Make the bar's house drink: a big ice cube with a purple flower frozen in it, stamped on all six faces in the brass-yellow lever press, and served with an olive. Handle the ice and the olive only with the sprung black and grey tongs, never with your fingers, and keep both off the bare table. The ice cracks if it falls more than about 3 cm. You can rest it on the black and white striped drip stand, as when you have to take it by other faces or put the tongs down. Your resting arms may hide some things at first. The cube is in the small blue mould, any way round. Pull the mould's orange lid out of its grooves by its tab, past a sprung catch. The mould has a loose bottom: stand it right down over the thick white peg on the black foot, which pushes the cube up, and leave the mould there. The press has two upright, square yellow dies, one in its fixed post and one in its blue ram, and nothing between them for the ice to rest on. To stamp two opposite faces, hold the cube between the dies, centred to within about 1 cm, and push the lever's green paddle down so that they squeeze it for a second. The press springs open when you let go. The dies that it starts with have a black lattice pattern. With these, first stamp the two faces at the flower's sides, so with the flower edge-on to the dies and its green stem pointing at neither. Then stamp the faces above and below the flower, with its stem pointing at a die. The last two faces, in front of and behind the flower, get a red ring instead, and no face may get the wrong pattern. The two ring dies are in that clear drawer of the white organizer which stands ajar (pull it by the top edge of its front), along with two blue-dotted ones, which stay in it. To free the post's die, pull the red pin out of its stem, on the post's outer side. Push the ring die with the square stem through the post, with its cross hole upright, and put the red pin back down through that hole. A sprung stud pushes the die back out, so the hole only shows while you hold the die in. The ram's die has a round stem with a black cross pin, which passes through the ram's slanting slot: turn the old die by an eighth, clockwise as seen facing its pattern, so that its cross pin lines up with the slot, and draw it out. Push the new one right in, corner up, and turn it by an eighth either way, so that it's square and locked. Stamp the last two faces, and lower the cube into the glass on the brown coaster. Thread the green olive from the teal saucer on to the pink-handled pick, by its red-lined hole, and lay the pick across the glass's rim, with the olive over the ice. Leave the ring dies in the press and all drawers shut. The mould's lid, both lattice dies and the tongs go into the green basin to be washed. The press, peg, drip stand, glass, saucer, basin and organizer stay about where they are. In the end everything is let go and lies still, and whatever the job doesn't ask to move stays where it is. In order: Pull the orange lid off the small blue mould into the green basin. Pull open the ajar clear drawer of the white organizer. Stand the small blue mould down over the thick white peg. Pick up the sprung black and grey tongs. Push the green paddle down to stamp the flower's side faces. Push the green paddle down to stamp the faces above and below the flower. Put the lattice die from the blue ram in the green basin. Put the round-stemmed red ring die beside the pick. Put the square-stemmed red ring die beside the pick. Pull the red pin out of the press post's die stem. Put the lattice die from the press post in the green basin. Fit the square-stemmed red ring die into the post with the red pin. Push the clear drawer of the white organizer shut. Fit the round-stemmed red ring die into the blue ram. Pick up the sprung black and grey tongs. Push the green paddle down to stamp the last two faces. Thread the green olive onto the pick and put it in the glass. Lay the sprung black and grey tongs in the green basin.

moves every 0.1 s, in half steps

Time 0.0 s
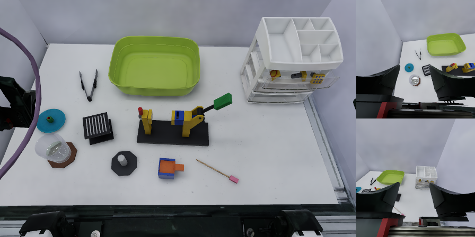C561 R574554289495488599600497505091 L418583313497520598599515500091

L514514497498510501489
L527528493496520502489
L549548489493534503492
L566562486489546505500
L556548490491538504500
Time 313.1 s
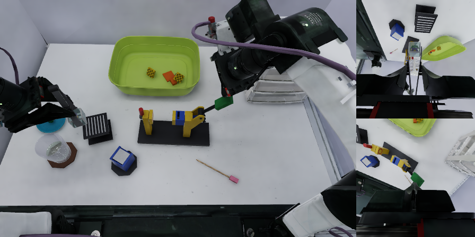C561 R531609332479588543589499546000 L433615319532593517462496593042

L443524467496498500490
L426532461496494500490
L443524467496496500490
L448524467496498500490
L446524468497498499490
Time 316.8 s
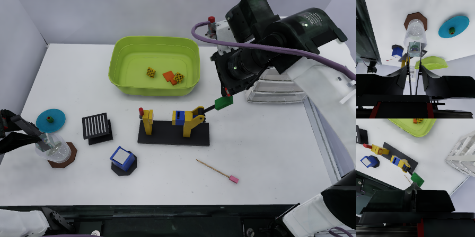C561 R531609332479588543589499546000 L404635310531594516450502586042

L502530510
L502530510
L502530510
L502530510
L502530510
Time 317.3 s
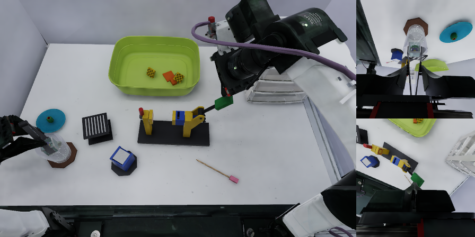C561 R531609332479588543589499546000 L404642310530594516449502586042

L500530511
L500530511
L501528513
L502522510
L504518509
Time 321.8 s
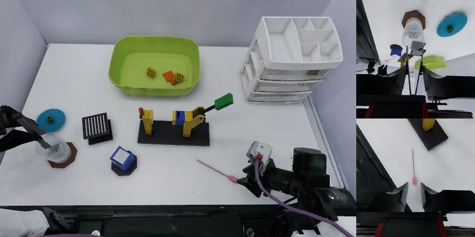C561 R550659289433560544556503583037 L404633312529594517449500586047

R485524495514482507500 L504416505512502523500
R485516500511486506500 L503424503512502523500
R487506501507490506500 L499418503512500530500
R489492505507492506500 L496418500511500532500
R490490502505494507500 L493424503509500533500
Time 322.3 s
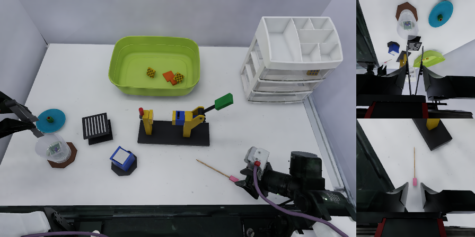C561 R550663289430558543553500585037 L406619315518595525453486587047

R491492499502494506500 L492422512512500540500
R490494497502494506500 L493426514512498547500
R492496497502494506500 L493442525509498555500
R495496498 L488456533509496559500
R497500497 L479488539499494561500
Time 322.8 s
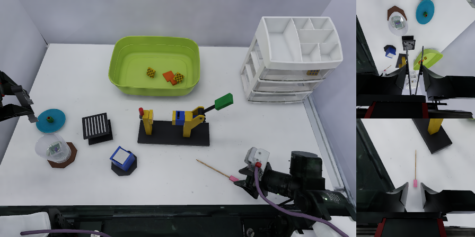C561 R548661289428555542550500587037 L410610319498596529463472589047

L468508550491492562500
L462526556484490562500
L458540562477490561500
L458550556474492558500
L458550551474494558500
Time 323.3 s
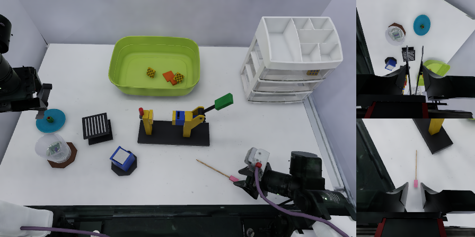C561 R548662289427555541549500587037 L412619328472595514474479594047

L459550543474496558500
L462550539474498558500
L463552537472500559500
L463552537473502561500
L464554534474506563500
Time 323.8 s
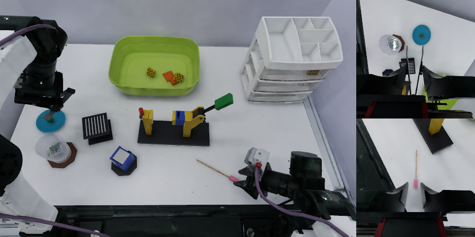C561 R548662289427555541549500587037 L412635336450586497481492598047

L464554534475508562500
L465552536478510563500
L466546538482512561500
L465526531487510553500
L464516523494508543500
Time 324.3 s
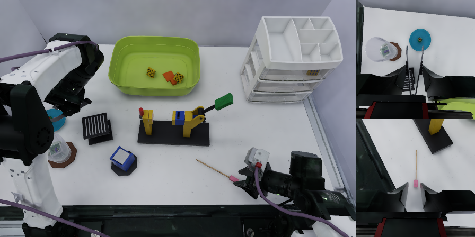C561 R548662289427555541549500587037 L412651342430570488487504599047

L462506518500508537500
L462504513503506533500
L467510514501508530500
L471510509498508527500
L471510509498506522500
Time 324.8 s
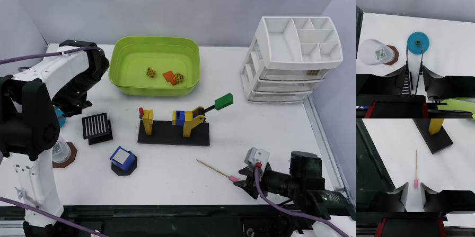C561 R548662289427555541549500587037 L410654343424564489488503599047

L471504508501506519500
L470504506501504519500
L467506503501504519500
L465504505503504518500
L465504505503504518500
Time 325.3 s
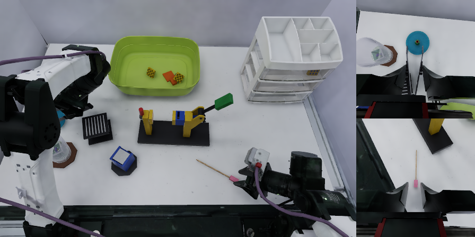C561 R548662289427555541549500587037 L409658343423563489488502599047

L470498506502504516500
L470490506502504516500
L470486506500504517500
L468486502499504518500
L468484502499504518500
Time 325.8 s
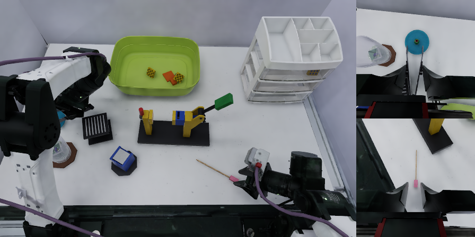C561 R548662289427555541550500587037 L409659344423563490488500599047

L468484502499504518500
L472486500498504516500
L477488501499502513500
L482492499499502509500
L489494500
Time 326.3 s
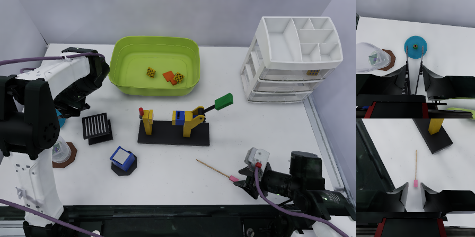C561 R548662289427555541550500587037 L406657344419558492489499599047

L495498498
hold
hold
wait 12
R497506503 L500506500498498496500
R495512509500502500500 L496512502
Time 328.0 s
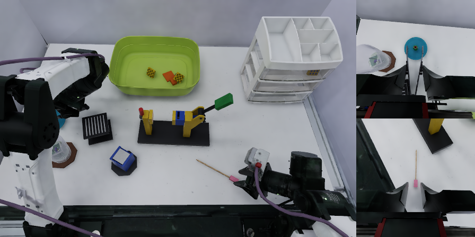C561 R548662289428555542550500587037 L405657344418557492490500599047

R496520510 L494518502500498494500
R496520512 L493524503500498494500
R496520512 L492530501500498494500
R496518512 L494530500500498494500
R496516510 L494532502
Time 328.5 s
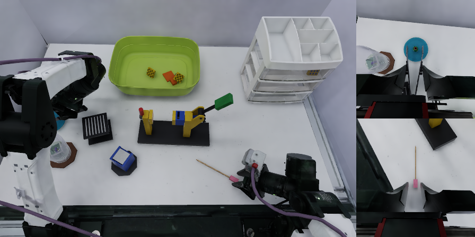C561 R548667289428556542551502586037 L403660344419558491489500599047

R496516510 L494530502
R497516510 L495528504
R497516508 L496528502
R497510508 L499522503
R496508510 L498522501
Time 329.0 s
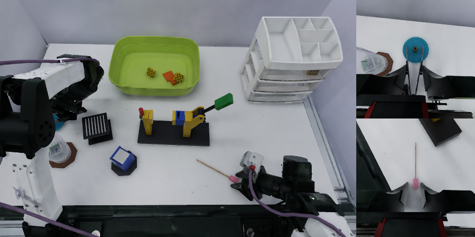C561 R548671289428556542551502586037 L401663344420559491488500599047

R496506510 L499522503
R497506508 L498524501
R497502508 L497524499
R497502503 L497522499
R496502502 L500518500
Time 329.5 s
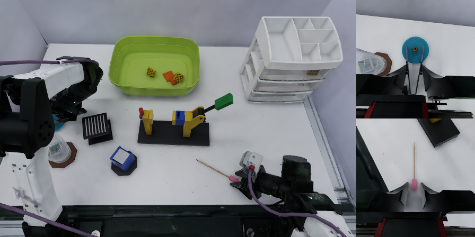C561 R548672290428555543551500586037 L401665344420559491488499599047

L501516502
L503514501
L503514501
L502514499
L502512499
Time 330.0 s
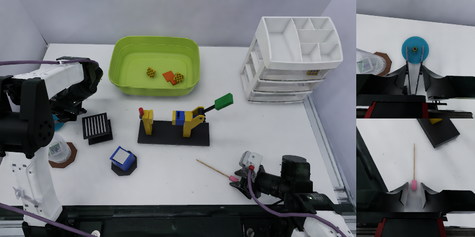C561 R548672290428555543551500586037 L401665344420559491488499599047

L502510499
L502506499
hold
hold
hold
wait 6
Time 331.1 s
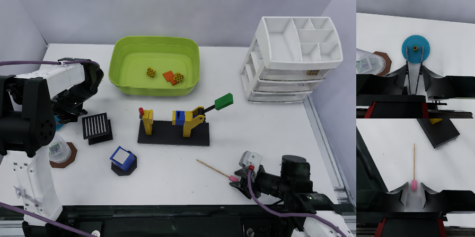C561 R548672290428555543551500586037 L401667344420560490488501599047

R502500499497500499462 L499498503500500500460
R501500497497500499462 L499498503500500500460
R501500497497500499475 L499498503500500500465
R501500497497500499488 L499498503500500500468
R501500497497500499488 L500498500500500500468
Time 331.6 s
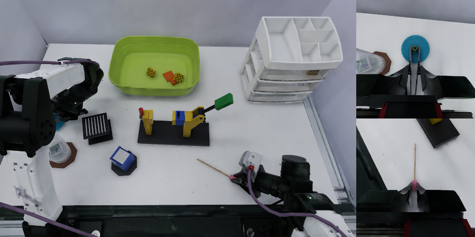C561 R548672291428554543551500586012 L401667344420560490488500599033

R501500497497500499488 L500498500500500500468
hold
hold
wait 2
R502486499 L499486498
R500470500 L499472498
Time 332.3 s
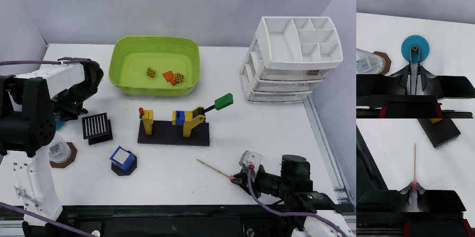C561 R548671290428556542551502586012 L401666344420560490488500599033

R500448500 L499448498
R500428504 L499430498
R484410513503498503490 L510406492498508501490
R467400520502496506490 L522386485496516502490
R443414523495492509490 L531376476494524502490
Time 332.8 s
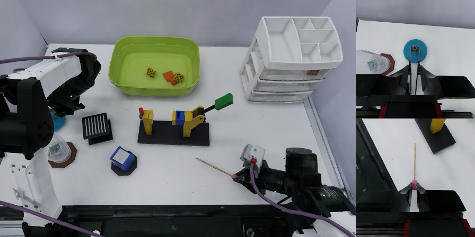C561 R546660289428559537548504587012 L401656344420560491490502599033

R428432529487494512490 L538372476493530503490
R420442537484496515490 L544378476491536504490
R438448544495502515490 L532410478491528504490
R433436557503504518490 L528418478490528506490
R422428562506502519490 L527418476490530506490
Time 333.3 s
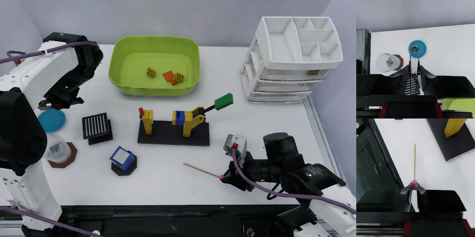C561 R535657288426564521544522587012 L408641341420561500506507600033

R403418563505496522490 L533408476490534508490
R420428558506498521490 L527416481497530508490
R419430556505500522490 L524416479497530510490
R416426553503498524490 L521424477496530510490
R398416557502494527490 L524426475494534511490
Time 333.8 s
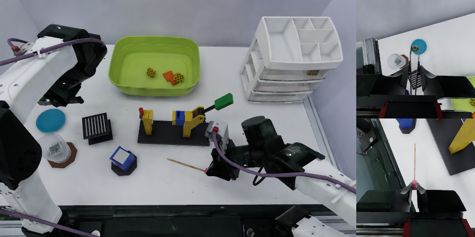C561 R523651293425565511540533586012 L413630337421561510522513597033

R415428552504496526490 L520438481496530512490
R415428545502494527490 L520436479498530512490
R409424541499492529490 L516438476497530514490
R392416542495488530490 L521438472493534516490
R410424534499490529490 L514450477495528515490
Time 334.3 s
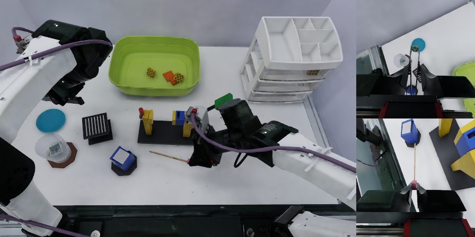C561 R510646298422563503537542583012 L419622334423560521538516591033

R411424532497490529490 L513452473493528516490
R409422530495488530490 L510456472493530516490
R393416535491486532490 L513454469490534517490
R415428524494488528490 L511460474493528516490
R419428518492488527490 L508460477496528517490
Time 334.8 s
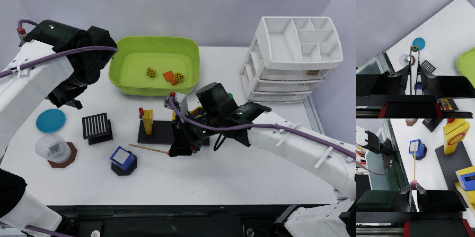C561 R496641303419559494532551580012 L422615330425559530551523583033

R416426517490486528490 L507462475492528518490
R398416526486484529490 L512462471490532519490
R419430518490486528490 L509464479496526517490
R423434512488488524490 L508462473493530520490
R421434508488488524490 L510460466490536523490
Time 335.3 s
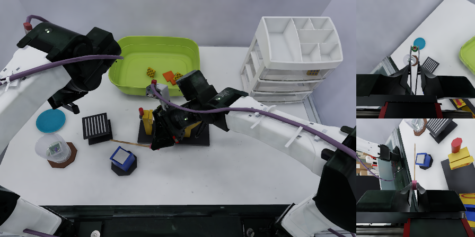C561 R483636306417553485526561575012 L425611326428557538562531572033

R429434511493488525490 L508466471491530521490
R437444510496490523490 L509464468489534522490
R450454505499492520490 L504462468488536524490
R449452508504494520490 L509464464486542529490
R445452509506494521490 L512464461485548532490
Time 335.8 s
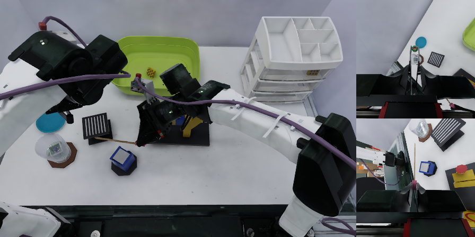C561 R474634308416551480523566572012 L429606320432556548573543553033

R458454508508494520490 L507466463484546535490
R468454513508496520490 L504470466484544535490
R476452514510496520490 L502476469483544537490
R478452515511496521490 L501480471483544537490
R480454515511496521490 L501484471483542539490
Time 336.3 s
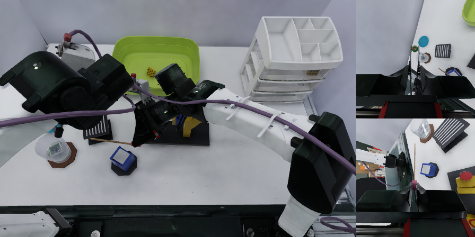C561 R472634307416550479522567571012 L431603313438553559576561525033

R481458512510496520490 L500484474483540539490
R481458512510496520490 L500488478483540539490
R484462513511496517490 L498492479484538541490
R487470510510498513490 L496496480484538541490
R494482507506498509490 L499496481484538541490
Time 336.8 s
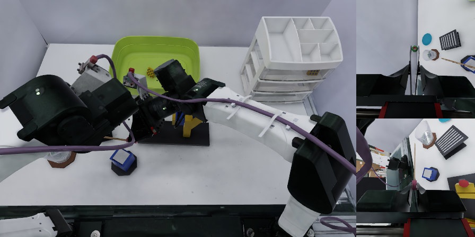C561 R470629308413545479516566574012 L432603308443550565565576497033

R497492503 L500500485485536543490
R501496502 L501502487485536543490
L499508487486534545490
L497512488485534543490
L497518488487534542490
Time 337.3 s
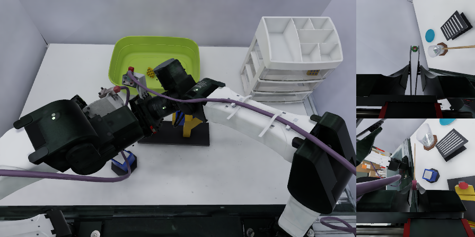C561 R469629308413544479515565574012 L432606304446548569542587473033

L500524489487534542490
L503536492489536541490
L507544495491534541490
L507532501498526527490
L509526505500524522490
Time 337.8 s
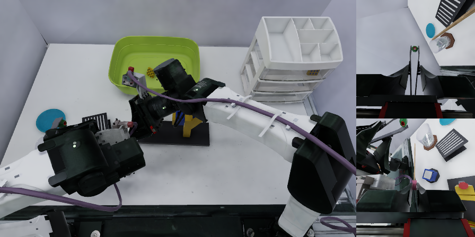C561 R469629308413544479515565574012 L431614301447546572514588455033

L509522507503520518490
L508526503503522518490
L510526503504520516490
L510516504506516510490
L509512505507512508490
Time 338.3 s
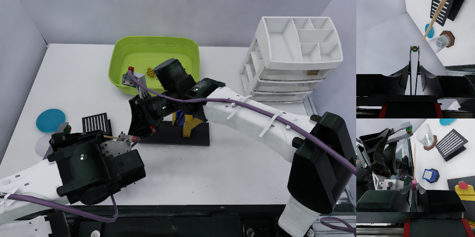C561 R469628308413544479515565574012 L432619301450544574502586450033

L509510505507512508490
L506514504506514510490
L505516502506514510490
L505514502506514509490
L506506504509510505490
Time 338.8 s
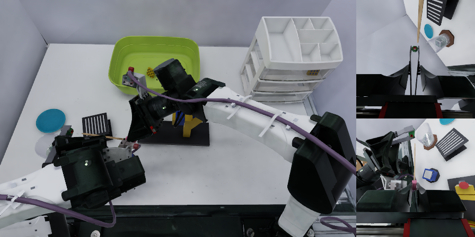C561 R469629308413544479515566574012 L432622300451544575494585447033

L507502506510508503490
L507498506512506502490
L506498504512506502490
L504498505512506502490
L504498505510506503490
